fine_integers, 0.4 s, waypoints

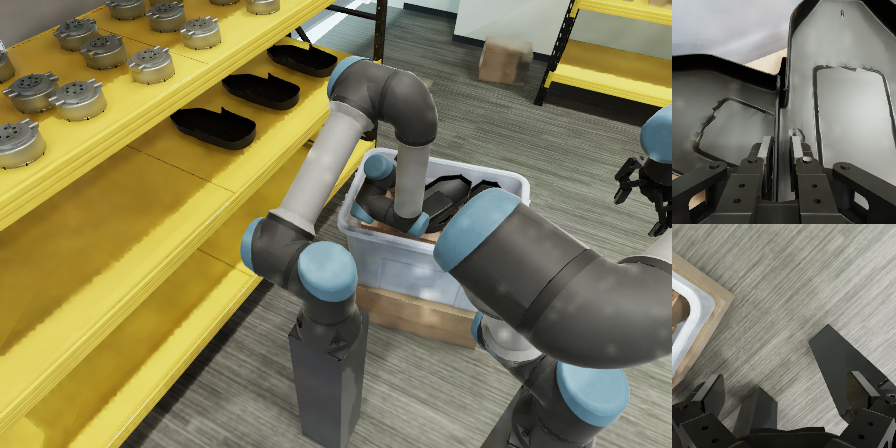R 330 -250 304, -1 1 -100, -69 -73 0, 85. L 632 277 -118, 61 -24 -76, -33 -94 4, 12. Camera -500 -37 952, 60 32 -73, 47 -88 0
33032,-25016,30391,-29133,11546,194,8499,63160,27687,-11827,27744,-4580,10181,1167

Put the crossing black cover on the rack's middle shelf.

33024,-25013,30378,-29133,11547,199,8500,60778,29719,-891,27752,-3700,10875,0
